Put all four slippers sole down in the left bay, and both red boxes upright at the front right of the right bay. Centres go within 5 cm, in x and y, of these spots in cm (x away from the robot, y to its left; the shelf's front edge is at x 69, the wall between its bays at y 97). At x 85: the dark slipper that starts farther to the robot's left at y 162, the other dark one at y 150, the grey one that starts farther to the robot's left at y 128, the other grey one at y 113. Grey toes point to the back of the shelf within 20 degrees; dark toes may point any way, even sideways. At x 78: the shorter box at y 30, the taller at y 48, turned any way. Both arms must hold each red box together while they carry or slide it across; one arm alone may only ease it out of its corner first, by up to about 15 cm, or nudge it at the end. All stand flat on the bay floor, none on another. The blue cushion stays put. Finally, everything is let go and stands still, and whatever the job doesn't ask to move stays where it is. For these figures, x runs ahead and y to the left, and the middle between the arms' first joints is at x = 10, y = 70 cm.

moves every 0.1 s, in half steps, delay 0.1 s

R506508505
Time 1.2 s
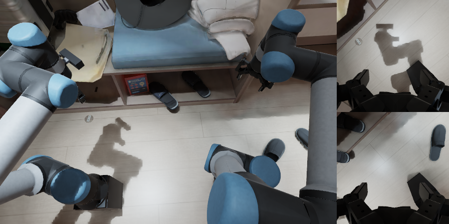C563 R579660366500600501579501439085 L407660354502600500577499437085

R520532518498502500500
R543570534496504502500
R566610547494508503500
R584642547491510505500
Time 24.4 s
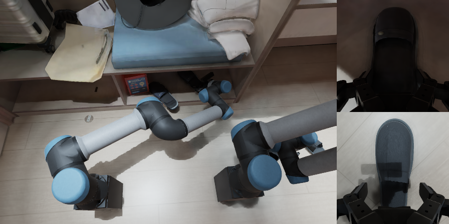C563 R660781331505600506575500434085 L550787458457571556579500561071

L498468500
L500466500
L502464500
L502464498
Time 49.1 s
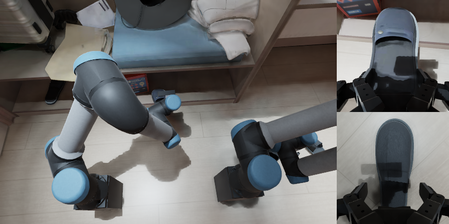C563 R660781331505600506575500434085 L485753386486593535599512508071

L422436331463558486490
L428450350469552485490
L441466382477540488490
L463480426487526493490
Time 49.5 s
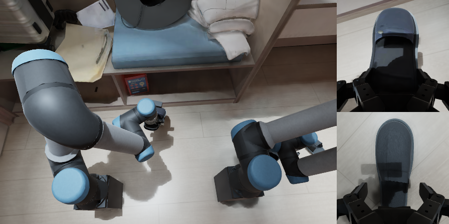C563 R660781331505600506575500434085 L472743358503599517596502473071

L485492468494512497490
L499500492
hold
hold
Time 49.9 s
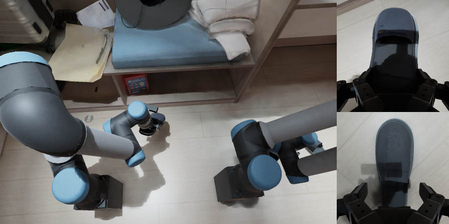C563 R660781331505600506575500434085 L470742354505599514595500468071

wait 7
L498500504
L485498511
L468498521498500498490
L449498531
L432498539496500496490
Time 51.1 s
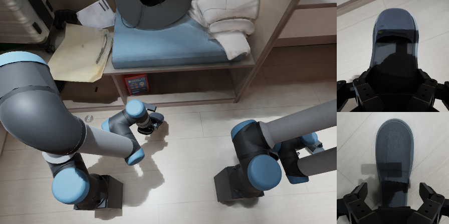C563 R660781331505600506575500434085 L465742357506599514595499468071

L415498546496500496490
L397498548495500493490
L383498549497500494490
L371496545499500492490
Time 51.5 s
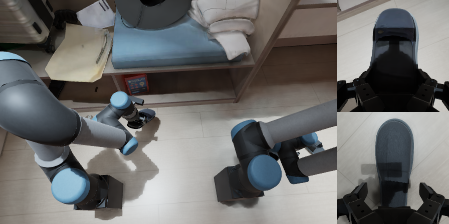C563 R660781331505600506575500434085 L448742365509599511595495468071

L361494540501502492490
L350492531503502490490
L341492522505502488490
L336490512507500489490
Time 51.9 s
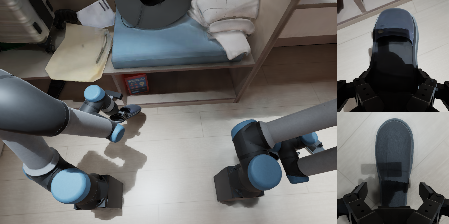C563 R660781331505600506575500434085 L421741372515598512594490467071

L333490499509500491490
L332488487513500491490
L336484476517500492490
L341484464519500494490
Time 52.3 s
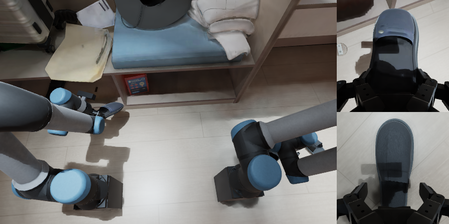C563 R660781331505600506575500434085 L391739370521596519593487466071

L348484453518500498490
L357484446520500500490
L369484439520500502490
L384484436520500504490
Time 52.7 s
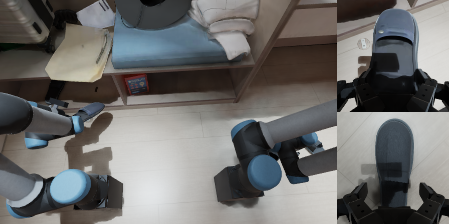C563 R660781331505600506575500434085 L364736361522593531593490464071

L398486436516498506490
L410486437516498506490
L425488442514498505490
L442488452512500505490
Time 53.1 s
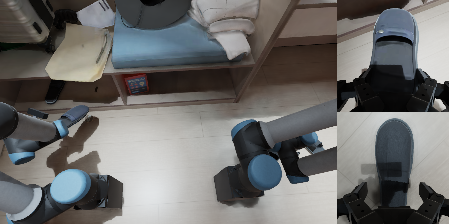C563 R660781331505600506575500434085 L347734350518590540593497465071

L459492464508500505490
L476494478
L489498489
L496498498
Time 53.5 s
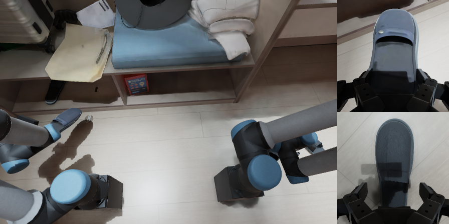C563 R660781331505600506575500434085 L342733345517589543593500464071

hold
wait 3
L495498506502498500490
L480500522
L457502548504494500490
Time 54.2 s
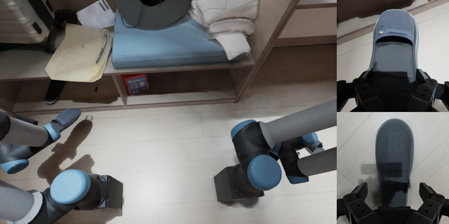C563 R660781331505600506575500434085 L341733346516588544594500465071

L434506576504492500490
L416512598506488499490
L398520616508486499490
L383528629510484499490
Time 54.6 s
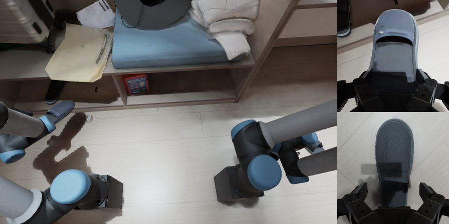C563 R660781331505600506575500434085 L326734363513587548596501471071

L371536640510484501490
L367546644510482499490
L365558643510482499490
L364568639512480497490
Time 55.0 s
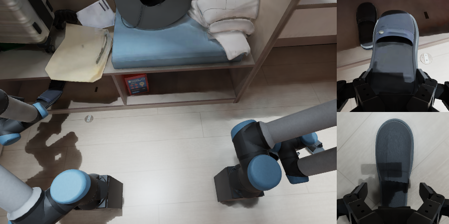C563 R660781331505600506575500434085 L302742389508583555598503482071

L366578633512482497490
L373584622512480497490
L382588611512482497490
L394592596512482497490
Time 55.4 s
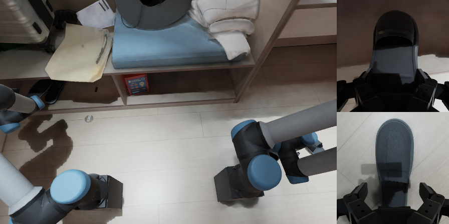C563 R660781331505600506575500434085 L278756413502578562600503494071

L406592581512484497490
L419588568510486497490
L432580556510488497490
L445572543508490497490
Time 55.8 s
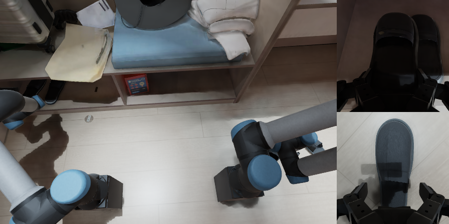C563 R660781331505600506575500434085 L262771427497573568600501503071

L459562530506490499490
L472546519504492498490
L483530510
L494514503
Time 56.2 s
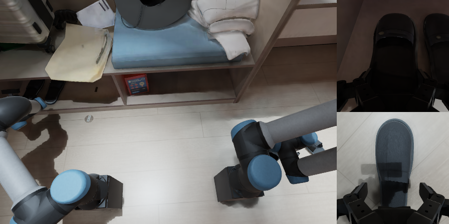C563 R660781331505600506575500434085 L256779431494571570600500508071

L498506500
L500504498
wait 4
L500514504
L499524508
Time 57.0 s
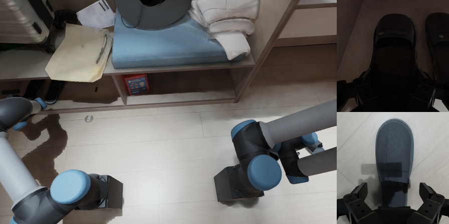C563 R660781331505600506575500434085 L256780431494571570600500508071

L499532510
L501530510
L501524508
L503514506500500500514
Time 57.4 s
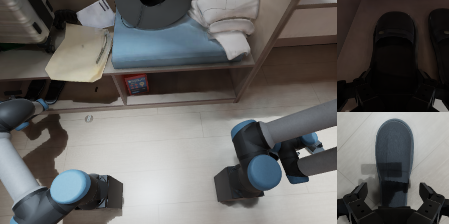C563 R660781331505600506575500434085 L256785433494571570600500508071

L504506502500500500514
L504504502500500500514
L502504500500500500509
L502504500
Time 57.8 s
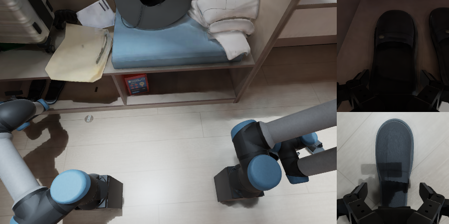C563 R660781331505600506575500434085 L256786433494571571600500508085

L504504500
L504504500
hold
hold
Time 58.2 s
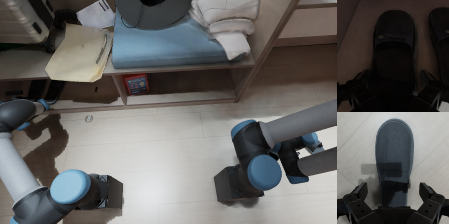C563 R660781331505600506575500434085 L256786433494571570600500508085

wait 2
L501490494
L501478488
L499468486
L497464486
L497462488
